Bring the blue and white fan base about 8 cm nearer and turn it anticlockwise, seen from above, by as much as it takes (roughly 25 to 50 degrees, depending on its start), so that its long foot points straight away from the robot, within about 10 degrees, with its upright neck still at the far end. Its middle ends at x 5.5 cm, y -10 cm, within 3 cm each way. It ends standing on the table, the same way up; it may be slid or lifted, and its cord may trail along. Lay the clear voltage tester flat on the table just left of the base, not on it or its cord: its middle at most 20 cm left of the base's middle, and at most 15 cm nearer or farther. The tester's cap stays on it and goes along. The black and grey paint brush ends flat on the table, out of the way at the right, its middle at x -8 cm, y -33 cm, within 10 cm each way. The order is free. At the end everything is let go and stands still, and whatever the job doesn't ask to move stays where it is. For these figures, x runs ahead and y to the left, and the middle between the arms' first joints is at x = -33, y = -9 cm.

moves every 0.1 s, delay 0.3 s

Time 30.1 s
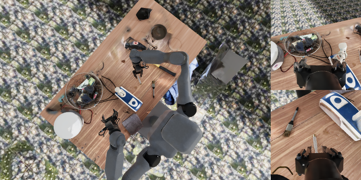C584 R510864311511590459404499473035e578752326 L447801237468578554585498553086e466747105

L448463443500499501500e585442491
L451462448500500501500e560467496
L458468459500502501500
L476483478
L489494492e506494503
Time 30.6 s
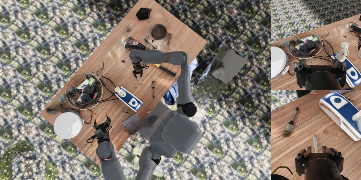C584 R510864311511590459404499473035e578752326 L437791227475578557591498542086e494716102

Le505494504
L499501498
L500501499
L500501499
hold
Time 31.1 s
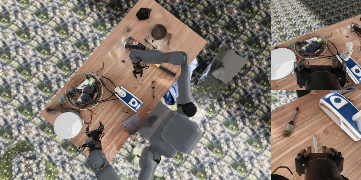C584 R510864311511590459404499473035e578752326 L427782217475578558592499540086e502712102

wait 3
R501505498500499499500
R502510496
R502513493
R502513493
R503514492501499500500
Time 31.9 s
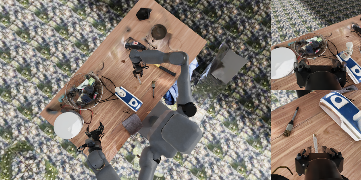C584 R510865311511590459404500473035e577752326 L427783217475578558591499541086e502712102

R503514493
R503510493
R503508495e503509502
R501504497500500500465e503508502
R500501498499500500465
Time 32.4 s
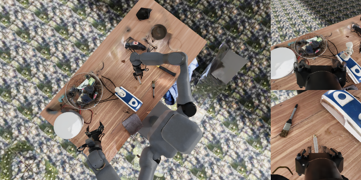C584 R511871309511591460404500472035e577754326 L427783217475578558591499541086e502712102

R500501498500500499477
R500500499500500500489
R500500499500500500489
R500500499500500500489
R499488501
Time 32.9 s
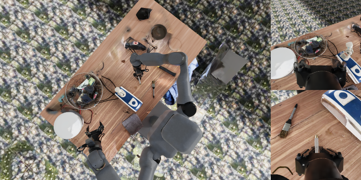C584 R512873307512591460404501472012e577756327 L427783217475578558591499541086e502712102

R499477503
R495472498500507501490
R494473490500514501490
R496478483500517500490
R496482479500518500490
R497485477500518500490
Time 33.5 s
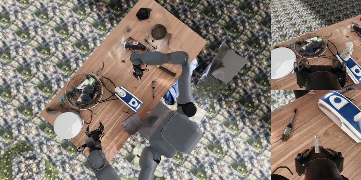C584 R511865307509591459402501480012e581753326 L427783217475578558591499541086e502712102

R497484477500517501490
R497484476500518501490
R497484476499518500490
R498485476499517500490
R497485477500518501490
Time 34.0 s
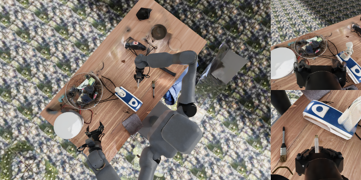C584 R508856297494591459401501515012e593748326 L427783217475578558591499541086e502712102

R496483476500518501490
R495482475500517501490
R491480473500517501490
R488479471500518500490
R482475468500517501490e491481496
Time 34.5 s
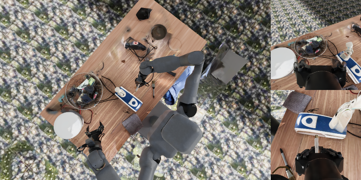C584 R507850286482591463411501546012e603747325 L427783217475578558591499541086e502712102

R479472465500517501490e480465491
R478472467502517500490
R477472467502516500490
R487484482502508500490e479465483
R497495497e493486492
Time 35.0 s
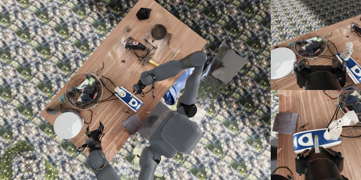C584 R496837269468590471435502576012e601739322 L427783217475578558591499541086e502712102

R500500502
hold
hold
R497504497
R494508494500501500490
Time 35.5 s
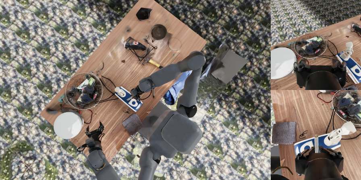C584 R492831263466591476444500583012e593726317 L427783217475578558591499541086e502712102

R495511492e481484490
R494511492500501500490e479479485
R496509497
R496509495500502500490
R495511492e480484486
R496512490500502500490e475479480
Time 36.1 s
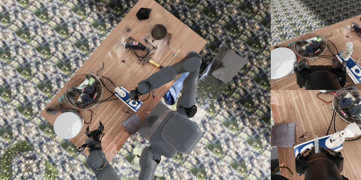C584 R489835260465591477445500583012e586721313 L427783217475578558591499541086e502712102

R496510495
R496510493500502499490
R494511491e479494489
R496507494500501500490e483491487
R496506497501503500490
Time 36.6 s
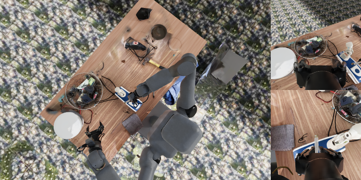C584 R487840257464591478448500585012e577716308 L427783217475578558591499541086e502712102

R493507493501504500490
R493509489500503500490
R493508489499503500490
R492508490500504500490e481500492
R492508490500504500490e481501492
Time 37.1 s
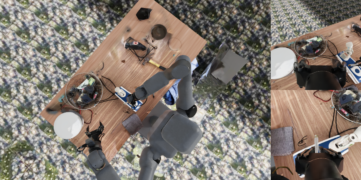C584 R483844253463591481453500588012e567714303 L427783217475578558591499541086e502712102

R495505493
R494503494500503500490
R490502492500506501490
R489502489500506500490
R489502489500506500490
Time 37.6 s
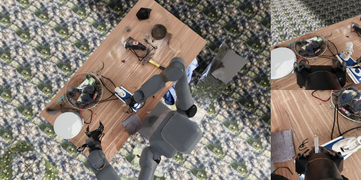C584 R480848249462591483459500591012e559715301 L427783217475578558591499541086e502712102

R488502489500506500490e487513504
R493502492500504500490e492515509
R491501493499503500490
R488501494499504500490
R486501494500504500490
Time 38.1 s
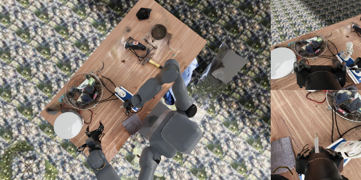C584 R474849244460591488469499595012e552718299 L427783217475578558591499541086e502712102

R486501493500503500490e489515505
R485501493500503501490e490519509
R486502493499504500490
R491501495
R490500497
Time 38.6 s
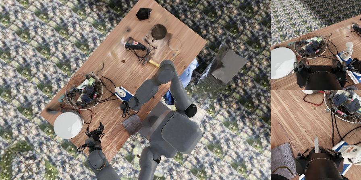C584 R468849242459591491476499597012e547722299 L427783217475578558591499541086e502712102

R488502497e494516507
R486502496e492519508
R486503496
R485502497500501501490
R485502497
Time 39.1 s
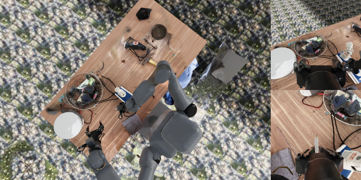C584 R463850240459591491478499598012e543728300 L427783217475578558591499541086e502712102

R490501497e495512504
R491503498e495516506
R489506497
R487507498
R487507497
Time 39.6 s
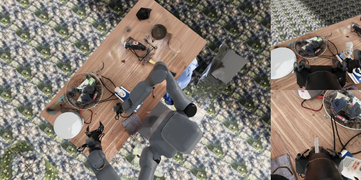C584 R457851239458591492479499598012e539732300 L427783217475578558591499541086e502712102

R487508497
R487508498e492517502
R492511499e494520505
R496513499
R497514499
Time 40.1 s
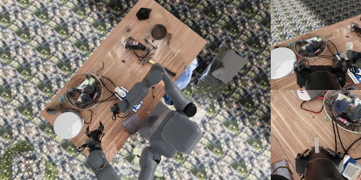C584 R450855237458591492479499598012e534737299 L427783217475578558591499541086e502712102

R497515499
R498516499
R498516499e496520505
R498510499e499518506
R500509499
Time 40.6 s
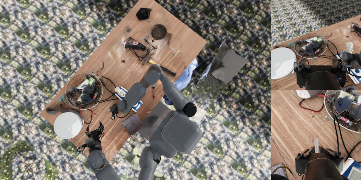C584 R447861237458590492479499598012e531745300 L427783217475578558591499541086e502712102

R499511500
R500515501
R501516500
R501511499e500517505
R501509499e501518506
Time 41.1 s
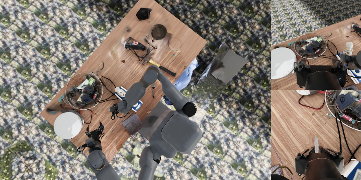C584 R447867237458590492479499598012e530751301 L427783217475578558591499541086e502712102

R500509499
R500506500499501499525
R500502500499501500525
R500501500500500500520
R501501499500500500505
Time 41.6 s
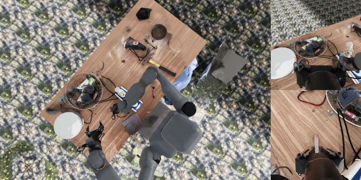C584 R447872237459591492479500598014e530757302 L427783217475578558591499541086e502712102

hold
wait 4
R504491501
R507482501
R510469504
R513462504
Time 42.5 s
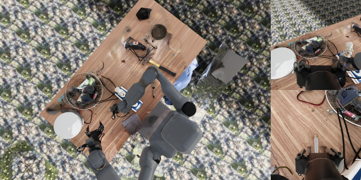C584 R447873237458591492480500598036e530758303 L427783217475578558591499541086e502712102

R514458504
R514458503
R514460503
R513463503
R507478502e511476497
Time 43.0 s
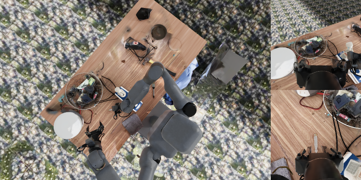C584 R453858238459591491480500598036e537748306 L427783217475578558591499541086e502712102

R501492501e503485495
hold
hold
hold
hold
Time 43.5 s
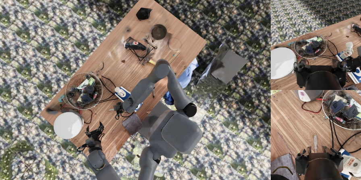C584 R458845239458591491480500598036e544737307 L427783217475578558591499541086e502712102

hold
hold
hold
hold
hold
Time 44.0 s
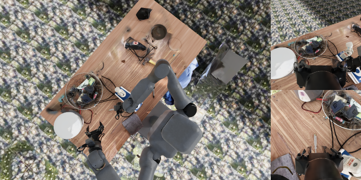C584 R458845239458591491480500598036e544737307 L427783217475578558591499541086e502712102

hold
hold
hold
hold
hold
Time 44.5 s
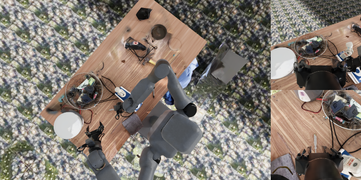C584 R458845239458591491480500598036e544737307 L427783217475578558591499541086e502712102

done
